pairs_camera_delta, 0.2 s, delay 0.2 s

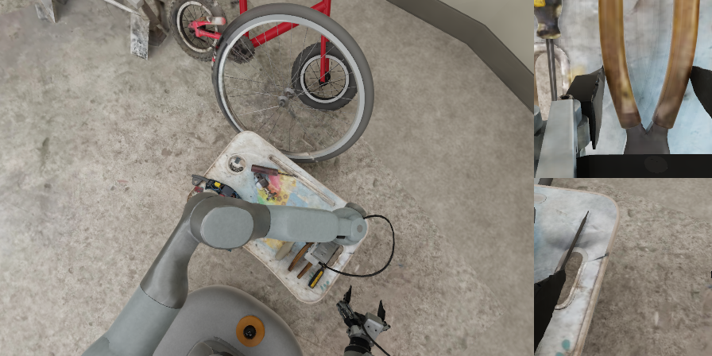R 293 342 884, 35 -57 74, 90 42 -10, 92. L 160 240 1020, -12 40 91, -78 -60 16, 54. Camera 1080, 0 -23 -97

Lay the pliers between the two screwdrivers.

L: position x=+0 y=+2 z=+17 rotation rx=+0.0 ry=-0.3 rz=+0.1 grip=-41
